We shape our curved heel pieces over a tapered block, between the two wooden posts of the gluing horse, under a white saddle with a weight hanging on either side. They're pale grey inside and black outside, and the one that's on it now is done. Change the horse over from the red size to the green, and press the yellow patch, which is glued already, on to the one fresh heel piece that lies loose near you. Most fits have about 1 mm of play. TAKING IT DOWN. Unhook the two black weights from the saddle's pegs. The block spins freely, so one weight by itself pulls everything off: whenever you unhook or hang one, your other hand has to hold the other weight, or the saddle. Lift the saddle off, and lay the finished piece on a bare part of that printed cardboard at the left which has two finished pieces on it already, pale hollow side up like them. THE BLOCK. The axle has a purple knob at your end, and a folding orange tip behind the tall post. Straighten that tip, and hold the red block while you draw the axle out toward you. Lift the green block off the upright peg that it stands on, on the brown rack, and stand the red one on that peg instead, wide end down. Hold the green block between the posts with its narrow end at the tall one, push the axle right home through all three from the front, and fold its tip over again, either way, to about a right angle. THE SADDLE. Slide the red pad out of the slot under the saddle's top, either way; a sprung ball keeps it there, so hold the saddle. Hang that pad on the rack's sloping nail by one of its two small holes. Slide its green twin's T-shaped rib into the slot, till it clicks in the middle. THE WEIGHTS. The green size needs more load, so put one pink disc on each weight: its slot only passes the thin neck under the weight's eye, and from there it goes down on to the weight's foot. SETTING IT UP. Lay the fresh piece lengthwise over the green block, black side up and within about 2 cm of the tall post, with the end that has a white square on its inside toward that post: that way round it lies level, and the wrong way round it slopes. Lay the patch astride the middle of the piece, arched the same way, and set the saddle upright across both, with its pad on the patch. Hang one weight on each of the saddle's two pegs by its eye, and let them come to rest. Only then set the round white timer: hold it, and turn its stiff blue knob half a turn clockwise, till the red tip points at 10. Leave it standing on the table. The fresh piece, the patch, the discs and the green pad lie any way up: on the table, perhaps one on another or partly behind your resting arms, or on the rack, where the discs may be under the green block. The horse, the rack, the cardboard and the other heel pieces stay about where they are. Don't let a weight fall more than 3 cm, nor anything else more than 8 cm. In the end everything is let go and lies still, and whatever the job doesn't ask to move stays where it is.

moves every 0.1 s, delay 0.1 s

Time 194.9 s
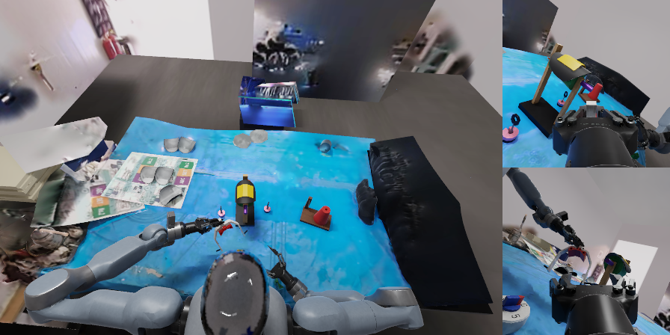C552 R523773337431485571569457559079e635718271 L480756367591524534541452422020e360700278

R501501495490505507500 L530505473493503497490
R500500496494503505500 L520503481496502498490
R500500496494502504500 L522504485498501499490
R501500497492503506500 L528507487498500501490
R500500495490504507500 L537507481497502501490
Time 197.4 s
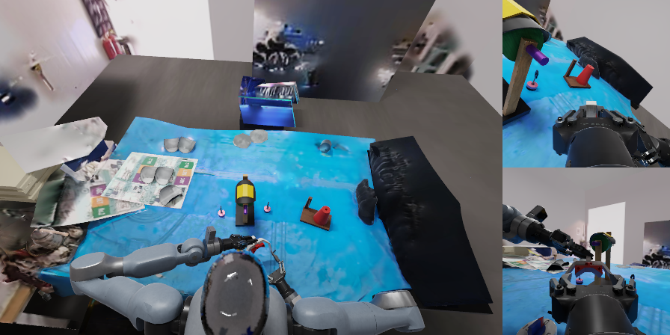C552 R525774333448500586586500552079e635720269 L519767349588536530545451426020e368720298

hold
hold
hold
hold
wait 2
R495501507500499499500
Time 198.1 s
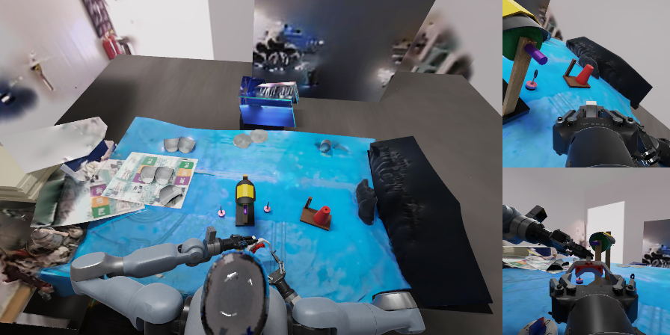C552 R525774333449500586586501551079e635720268 L519767349589536529545450426020e369720298

R490502513501498499500
R492499511
R495500510
R495501510
R495499508
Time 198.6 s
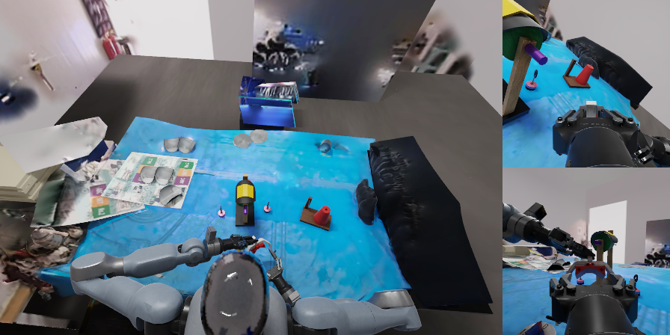C552 R522774338447500585585501553079e634722271 L519767349589536529545450426020e369720298

R496500507
R496501508
R496500508
R498501505e499504497
R497501505e499504496
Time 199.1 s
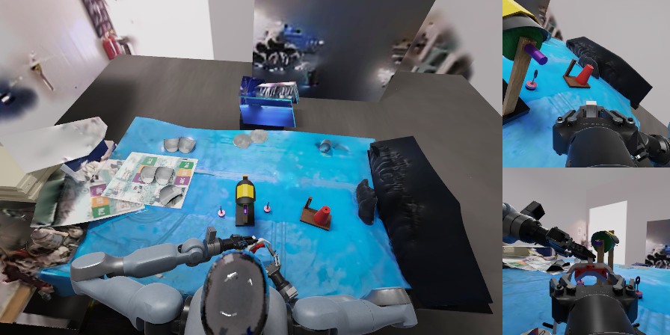C552 R520774341447499585585500553079e633724272 L519767349589536529545450426020e369720298

R498502505
R497501506
R497501506
R498500504500500499477
R499500502500500499477
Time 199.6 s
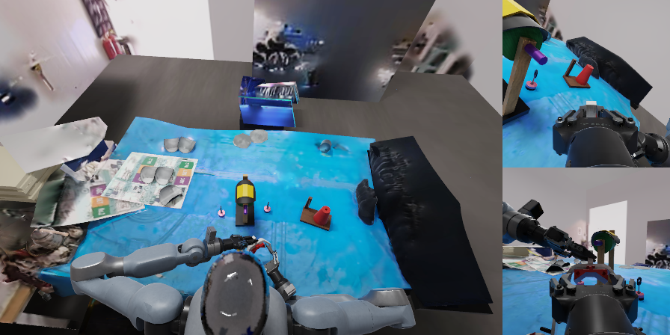C552 R519775343447500585585500553074e633725272 L519767349589536529545450426020e369720298

R499500501501500500483
R500500501501500500489
R500500500501500500489
R500499500500500500489
hold
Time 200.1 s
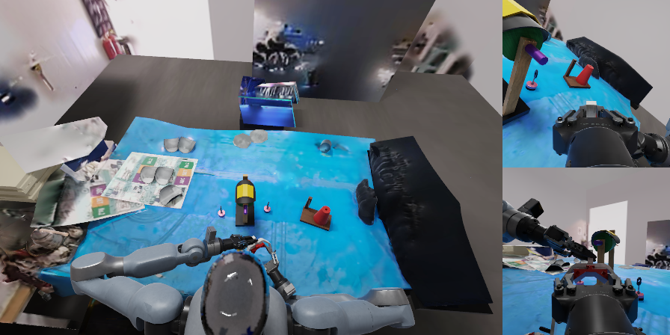C552 R518774343447500585585500553068e633725272 L519767349589536529545450426020e369720298

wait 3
R501498498
R503496495
R504496493
R504495492
R504495492 L498501501
R504495492
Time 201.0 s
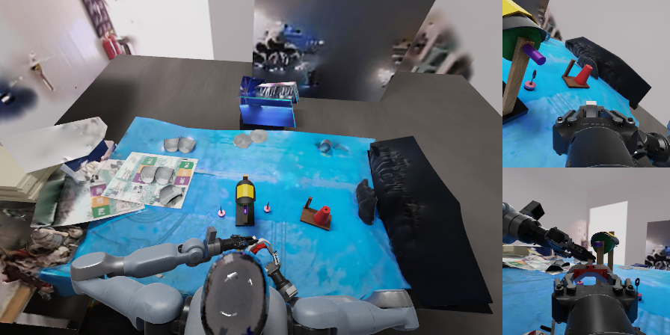C552 R520773341447500585585499553068e634722270 L520767349589536529544450425020e369720298

R504495492
R504495492
R504494491
R505494491
R505495491
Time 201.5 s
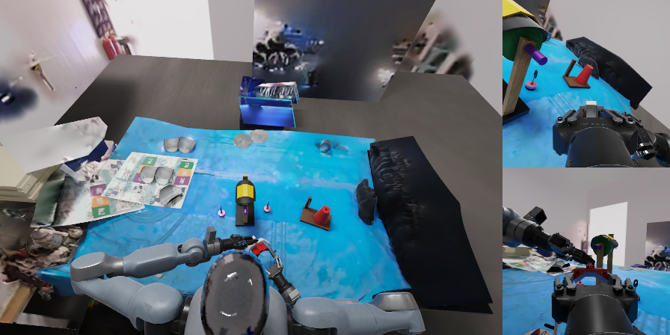C552 R522770337447500585585499553068e635719267 L519767349589536529545450426020e368720298

R505495491
R504497492e502494489
R504497493
R503497494
R503496494
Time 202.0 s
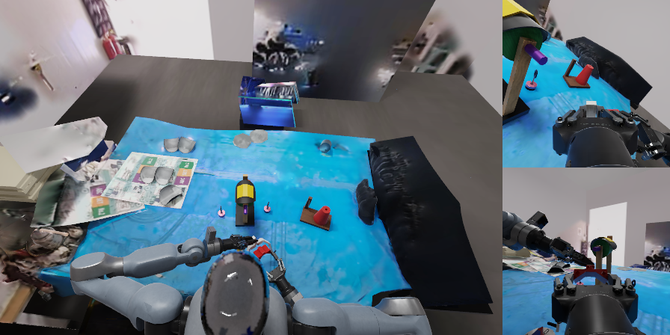C552 R525768334447500585585499553068e636716263 L519767349589536529545450426020e368720298

R503496494
R502499496
R500501498
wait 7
R514501505503502493490
R528502511507505486490
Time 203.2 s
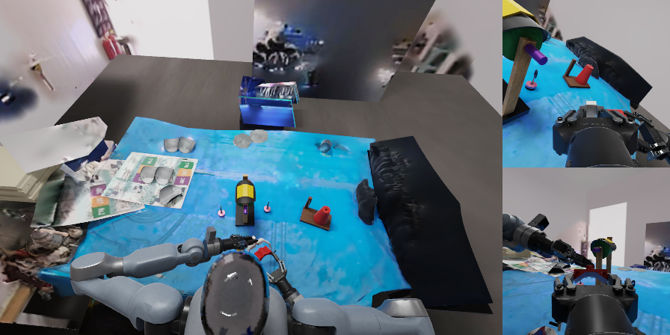C552 R527767332448501585585496552068e637712261 L519767349589536529545450426020e368720298

R535502515508506483490
R534502516508506483490
R535502516509506483490
R534503516509506483490
R534504518507506483490
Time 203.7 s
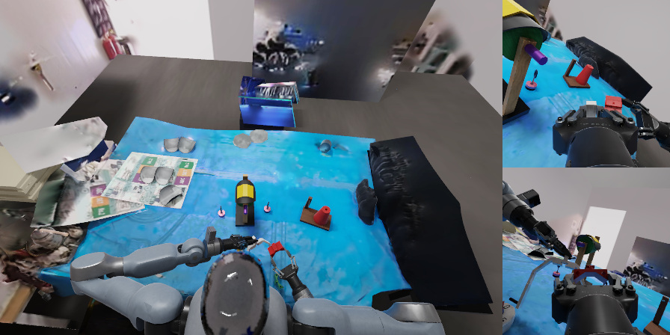C552 R544769339458503591584464540068e638705258 L519767349589536529545450426020e368720298

R532504519507505483490
R531504522507505482490
R530505523506505481490
R528505525505504482490
R526507526504503482490
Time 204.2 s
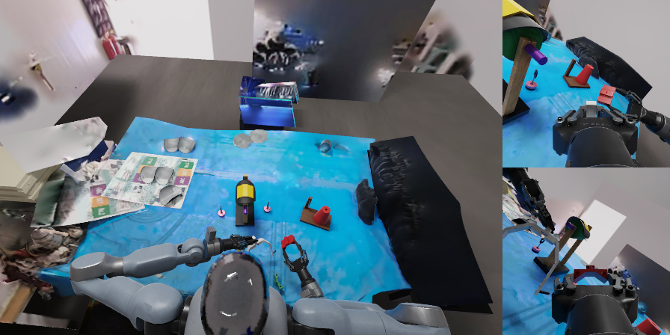C552 R558772349467506594571436529068e638701256 L519767349589536529545450426020e368720298

R525507528503503481490
R524508529503504481490
R523507530503504481490
R521509530502503481490
R521507531502503481490
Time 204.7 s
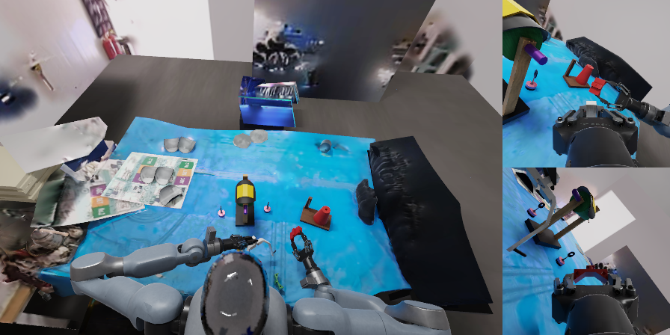C552 R569777362475512596546414523068e638701257 L519767349589536529545450426020e368720298

R521507531502503481490
R521507531503503481490
R521507530503502482490
R514504519501501489490e499508500
R513502518501502492490e499508499
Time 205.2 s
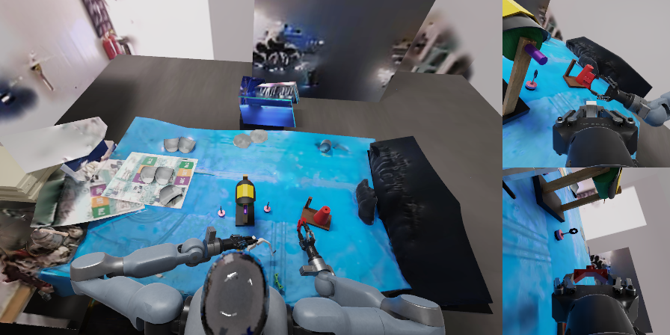C552 R578781376482516597520404519068e638705260 L519767349589536529545450426020e368720298

R512506516501502491490
R512505518501502491490
R511503515501501494490
R508500513501501497490
R507500512
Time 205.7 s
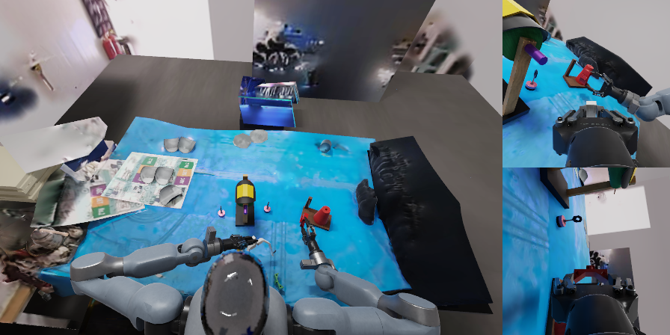C552 R582784382486517598509402518068e638708262 L519767349589536529545450426020e368720298

R505499511
R506500510
R505500509
R505500509
R505499509
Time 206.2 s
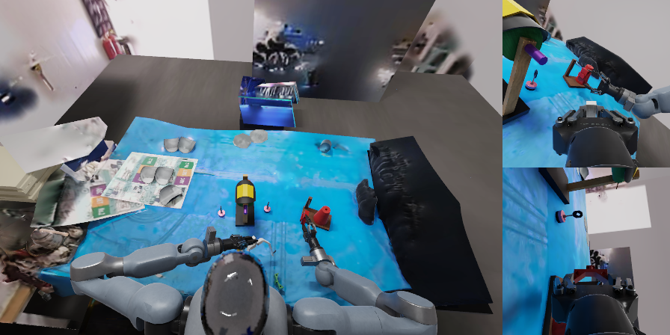C552 R583785386487517598509402518068e637710263 L519767349589536529545450426020e368720298

R504499506
R503498504
R502499502
R501499502
R501498502
R502498502
R502499502
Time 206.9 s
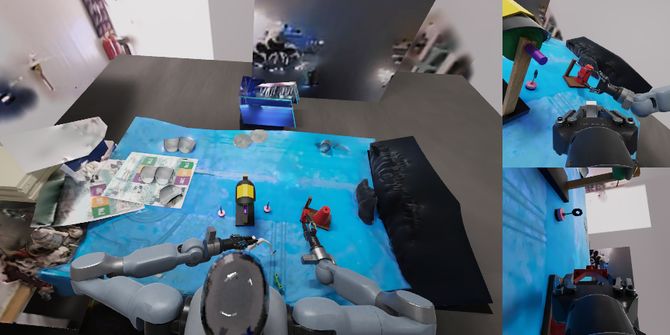C552 R584784387487517598509402518068e637710263 L519767349589536529545450426020e368720298

R501499501
hold
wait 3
R502501502500499499490
R503501505
R505501506
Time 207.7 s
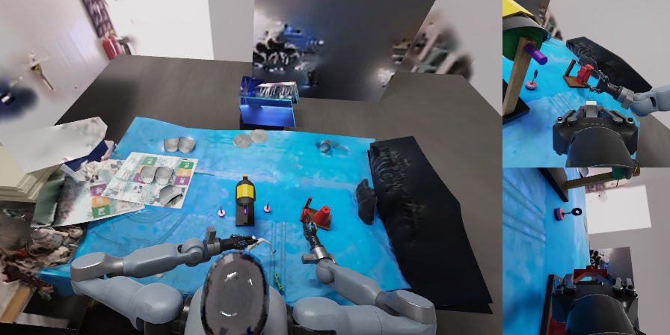C552 R585785388486517598508402518068e637710264 L519767349589536529545450426020e368720298

R504501506
R503502506
R502502507
R502502507
R502501506
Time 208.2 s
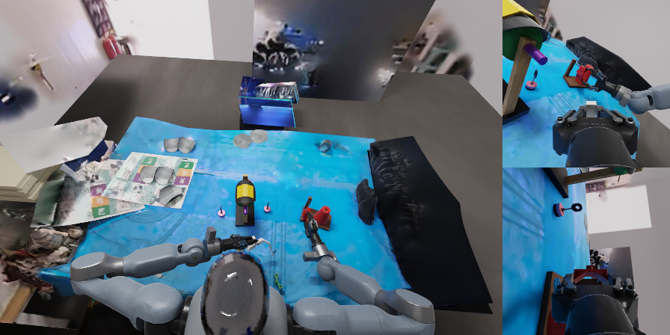C552 R586785391486517598508402518068e637711264 L519767349589536529545450426020e368720298

R503501506
R502501506
R501501504
hold
hold
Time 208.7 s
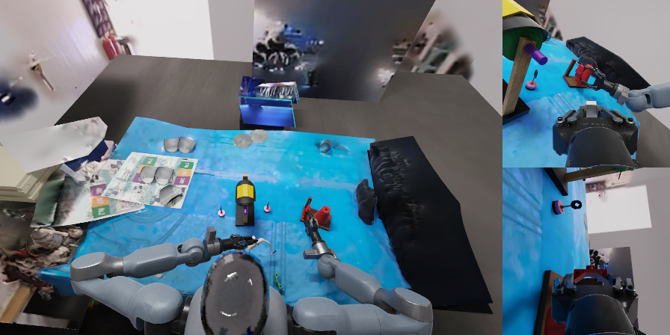C552 R587785393486517598508402518068e637712266 L519767349589536529545450426020e368720298

hold
R502502505
R504503510500499501490
R506503513
R507503513
R504502507
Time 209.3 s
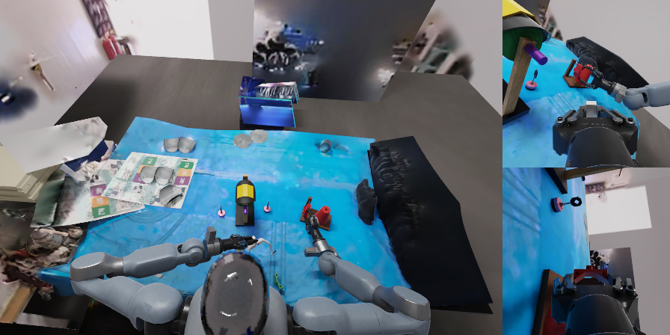C552 R589787397485517597508402518068e636714267 L519767349589536529545450426020e368720298

R503502506
R503502507
R504502508
R503501505
R502501504
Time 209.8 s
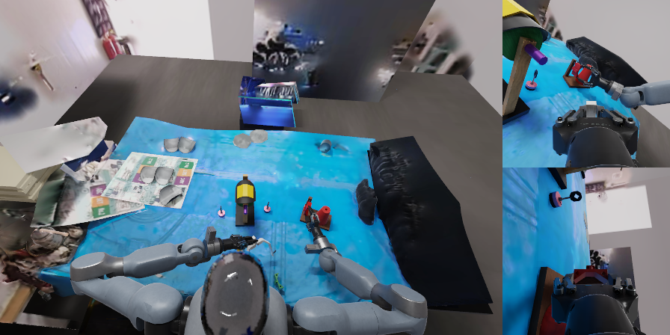C552 R590788400485517597508402518068e636715269 L519767349589536529545450426020e368720298

R502501505
R503502507
R503502506
R502501504500500500515
R501500501500500500515
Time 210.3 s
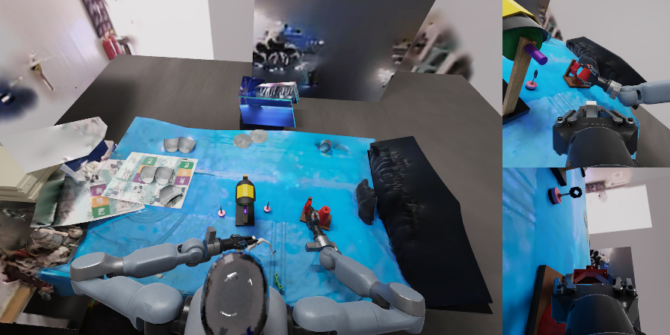C552 R591788403485517597508402518069e636716270 L519767349589536529545450426020e368720298

R500500500500500500513
R500500500500500500505
hold
hold
hold
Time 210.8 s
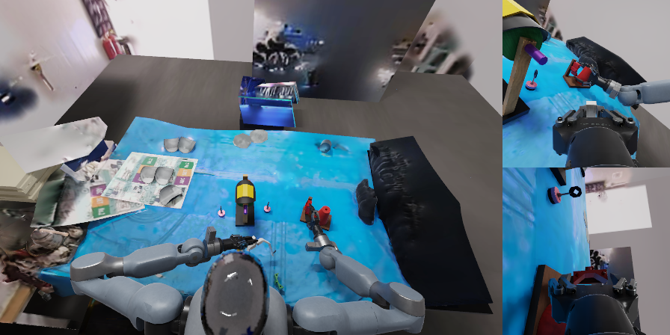C552 R591788403485517597508402518082e636715269 L519767349589536529545450426020e368720298

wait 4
R502498485
R504496470
R503499473
R494503473493497500500
R489502468490496500500
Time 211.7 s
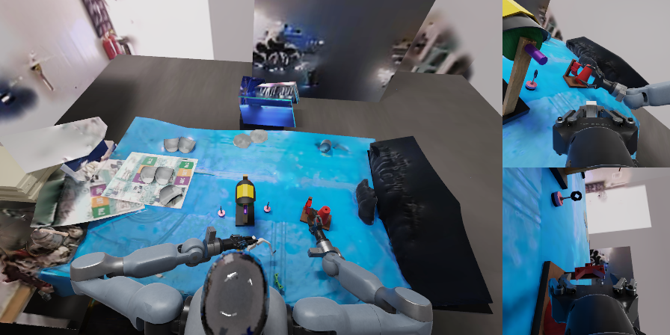C552 R592787393484520597508403521082e637709264 L519767349589536529545450426020e368720298

R490500471491496500500
R483502471489495501500
R481504469486494501500
R485501477490495501500
R484501478490495501500
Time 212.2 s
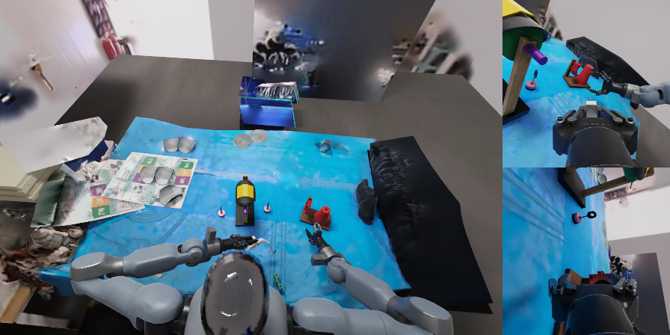C552 R586789379477538589506409541082e638698255 L519767349589536529545450426020e368720298

R482503472486494501500
R486499479490495501500
R486499479490495501500
R483504472486494500500
R487499480490496500500
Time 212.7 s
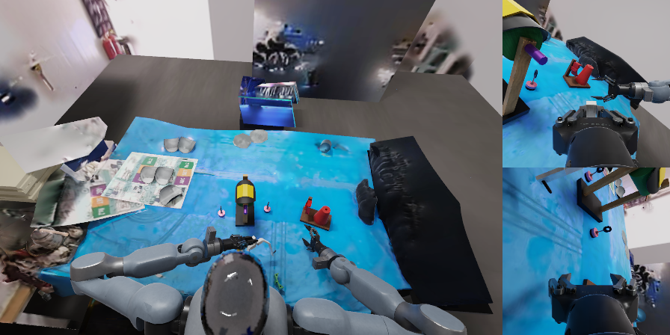C552 R579792366469558575502421562082e638691249 L519767349589536529545450426020e368720298

R485499479490496501500
R483503471487494501500
R486500479491495501500
R487500480490495500500
R484503472486494500500
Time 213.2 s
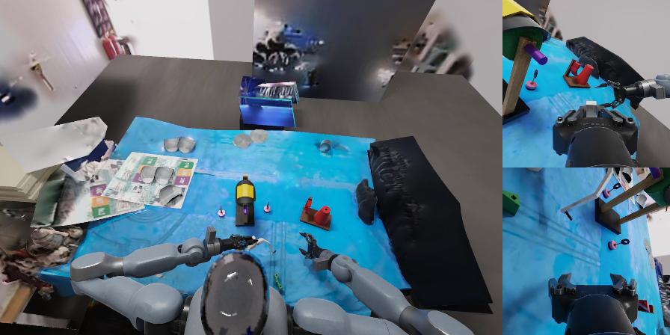C552 R573793355462571560497435576082e637686246 L519767349589536529545450426020e368720298

R487500480490496501500e499493501
R486501479490495501500e500494503
R484506469486494500500
R487502478490495500500
R487501479490495500500
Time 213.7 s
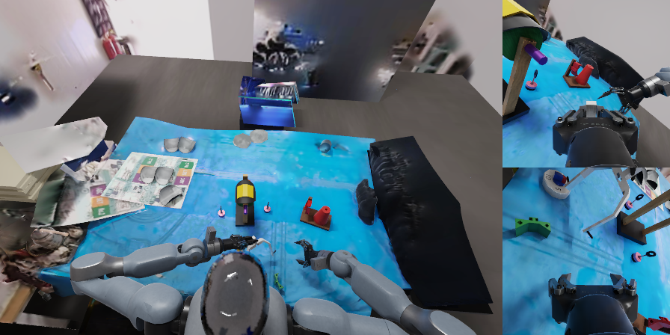C552 R566794342457581540491452587082e637685246 L519767349589536529545450426020e368720298

R484503472486494501500
R486501480490496501500
R487502481490496500500
R485503472486494500500
R487501480490495501500
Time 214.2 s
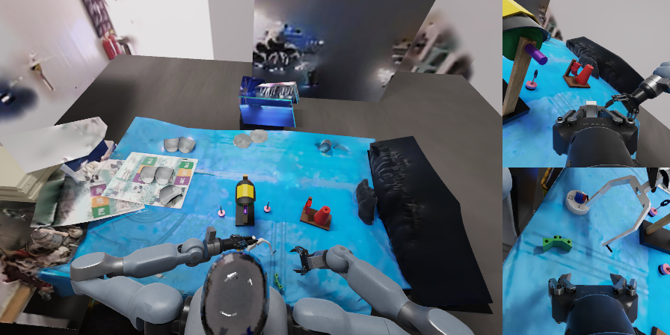C552 R559796329454587516482474595082e638689249 L519767349589536529545450426020e368720298

R489502483492496500500
R489503479489496500500
R487502479490496501500
R494501490495498500500
R496502491495498500500
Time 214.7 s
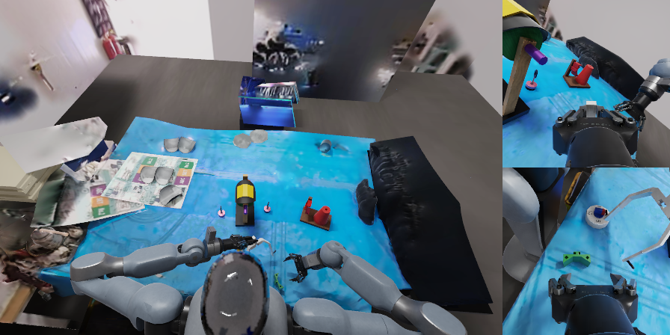C552 R553797320453588500476488596082e638695253 L519767349589536529545450426020e368720298

R494501490494498500500
R494501491495498500500
R496501493496499500500
R497502493496499500500
R497501494497499500500
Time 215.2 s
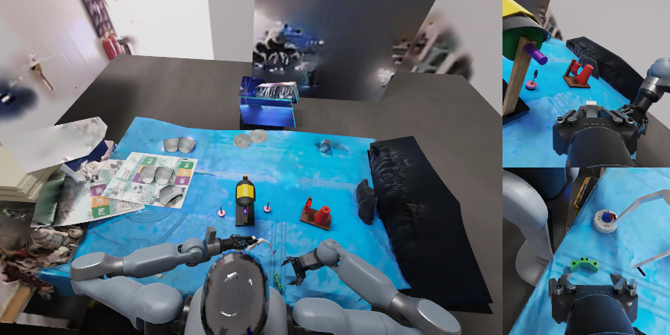C552 R551798315452587490473496596082e638698255 L519767349589536529545450426020e368720298

R497501494497499500500
R497501494497499500500
R497501495497499500500
R499501498
hold
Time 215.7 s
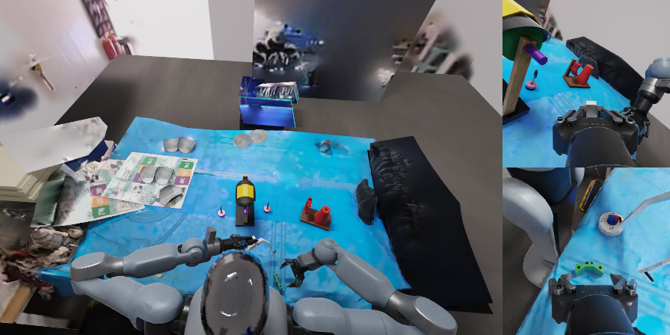C552 R549798312452587485471500596082e638700257 L519767349589536529545450426020e368720298

hold
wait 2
R496507498
R493513497
R492514495
R494512496
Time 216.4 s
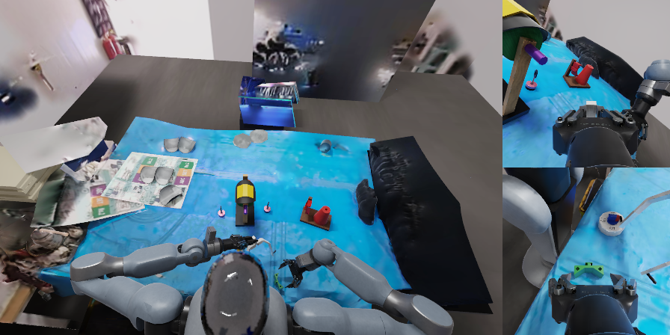C552 R547801312452587486471500596082e638703259 L519767349589536529545450426020e368720298

R495510497
R496509497
R497508497
R498505498
R498505498
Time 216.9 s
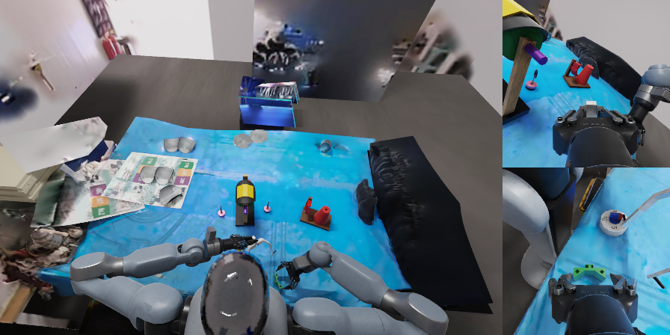C552 R545805311452587485471500596082e638705260 L519767349589536529545450426020e368720298

R498507498
R497508497
R499505498500500500474
R500502499500500500475
R501501499500500500481
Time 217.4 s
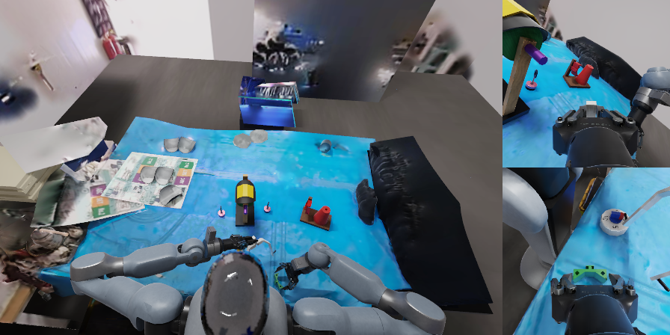C552 R544807311452587486471500596068e638706261 L519767349589536529545450426020e368720298

R501501499500500500489
R500501499500500500489
R500501499500500500489
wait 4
R500488499
R500476499
R495472504503506505490
R492476508505511510490
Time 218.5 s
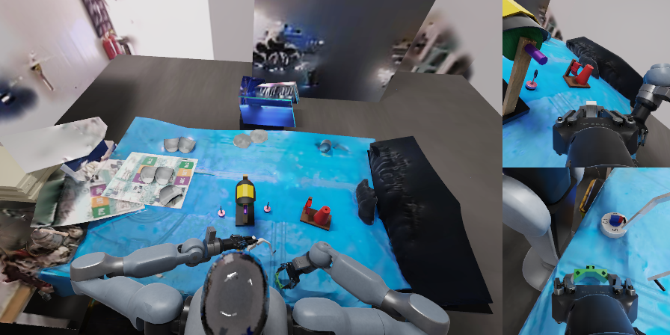C552 R543800312449585489475498597068e638701257 L519767349589536529545450426020e368720298

R493482505504513512490
R493485504504513512490
R493487502504513511490
R492486503503513511490
R491486503503513512490
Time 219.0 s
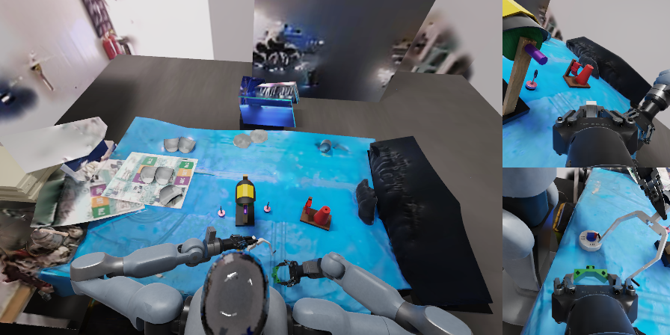C552 R540791316432573510501487599068e637687248 L519767349589536529545450426020e368720298

R492486503504513512490
R492487502504513512490
R491486503503513512490
R491486503503513513490
R491486504504513513490
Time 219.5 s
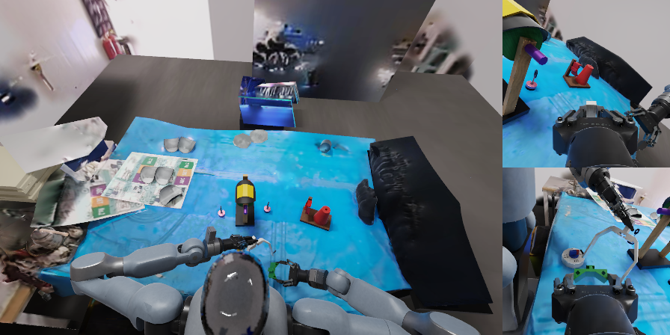C552 R536783320423554534528481594068e636680245 L519767349589536529545450426020e368720298

R492487503504513512490
R491486503504513512490
R490486503503513512490
R490486503503513513490
R490486503504513513490
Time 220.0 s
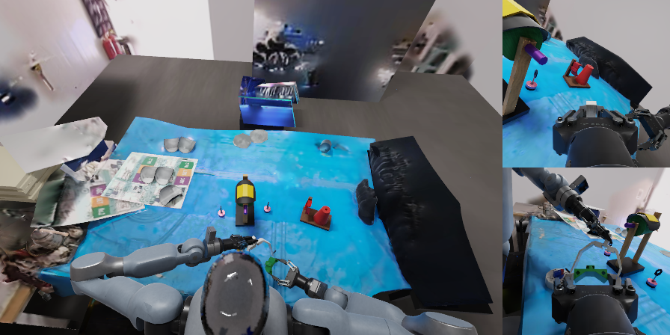C552 R534776323425534557554483582068e636682247 L519767349589536529545450426020e368720298

R491486504504513513490
R490486504503512513490
R490486504503512512490
R490485504504513513490
R490485504504513513490
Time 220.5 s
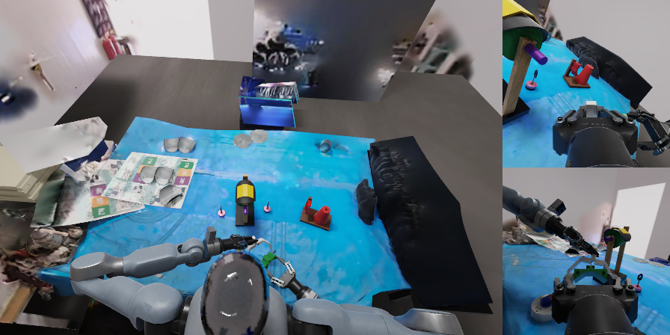C552 R530769327436513576576491565068e638695253 L519767349589536529545450426020e368720298

R489489506504512512490
R489491508503511511490
R492496506502507507490
R494501505501503503490e497518499
R496505506e498511497
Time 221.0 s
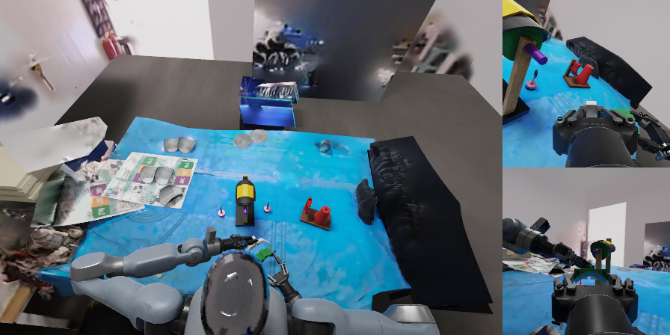C552 R527765330448500585585500552068e637712258 L519767349589536529545450426020e368720298

R496505506
R496503506
R496503506
R496502507
R496502507
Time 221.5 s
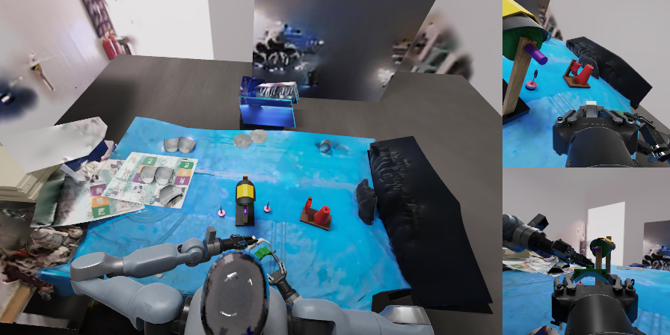C552 R525768332448501586586501552068e636716257 L519767349589536529545450426020e368720298

R497500505
R499499503
R500499502
R500499502
R499499502
R499499502
hold
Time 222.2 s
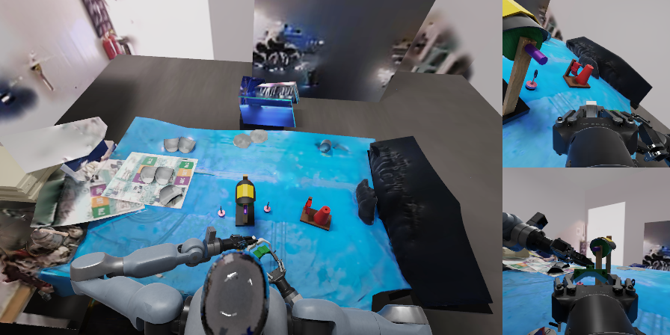C552 R524768333448500586586500552068e636717258 L519767349589536529545450426020e368720298

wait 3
R499502501
R498504503501500500490
R498504503
R499503503
R498502504
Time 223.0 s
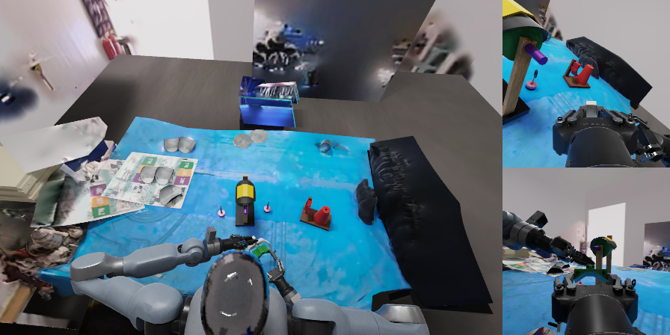C552 R523769335448499586586500552068e635719259 L519767349589536529545450426020e368720298

R498501503
hold
hold
hold
R500501501501500499490
R499502502
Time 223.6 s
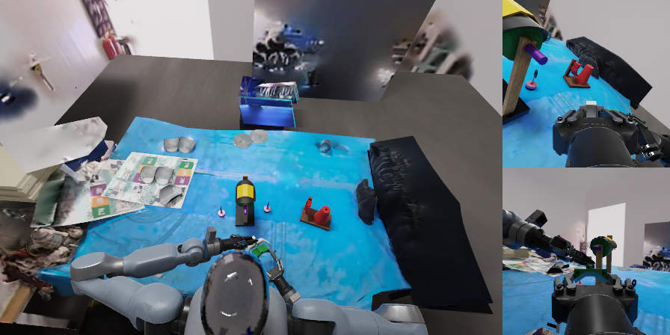C552 R523770335448499586586499552068e635720259 L519767349589536529545450426020e368720298

R499502503
R499501503
R499501503
R498501503
R498502503
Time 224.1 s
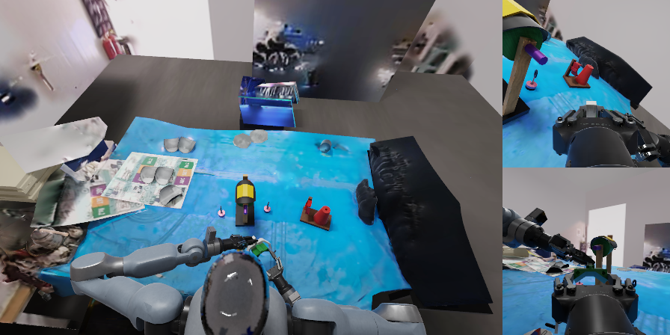C552 R522770337448499586586499552068e635722260 L519767349589536529545450426020e368720298

R499502502
hold
hold
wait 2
R498501503
R497503505
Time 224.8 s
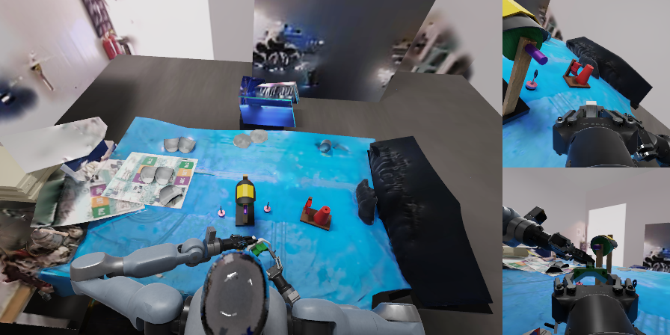C552 R522771338448499586586499552068e634723260 L519767349589536529545450426020e368720298

R496504506
R496504506
R497503506
R497503506
R498502505
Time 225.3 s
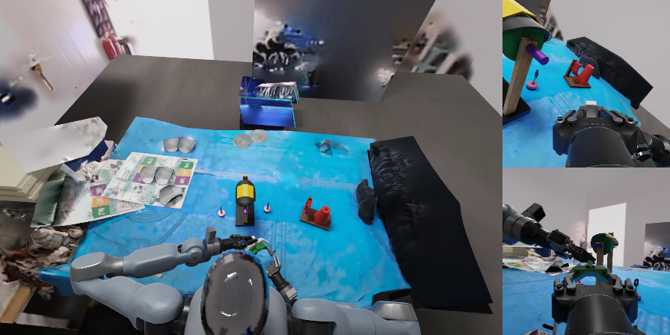C552 R520773340448499586586499552068e633726262 L519768349588536530545450426020e368720298

R498502505
R497502505
R498502504
R499500502
hold
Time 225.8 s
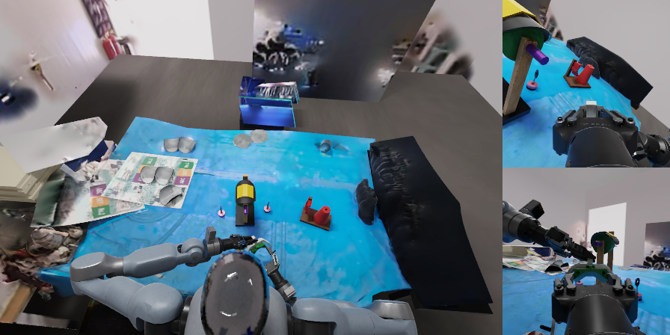C552 R519774342448499586586499552068e633728263 L519768349588536530545450426020e368720298

hold
hold
R499500502499500500490
R498501503
R499500502
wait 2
